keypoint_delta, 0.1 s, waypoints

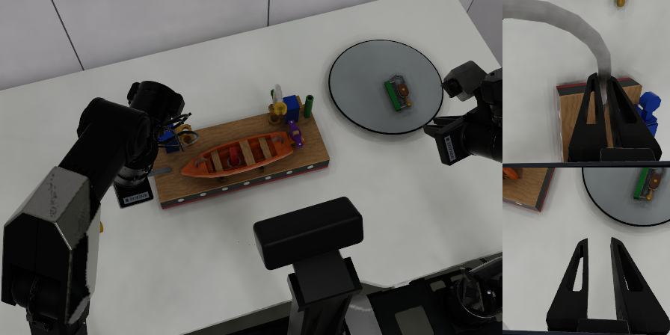R 283 715 433, -37 71 60, 85 0 52, 20. L -208 792 380, -32 92 23, -31 -33 89, 10. Camera 902, 0 89 45, 100 0 0

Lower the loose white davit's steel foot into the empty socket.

R500500500496500499503500503 L533495510476480514459476530
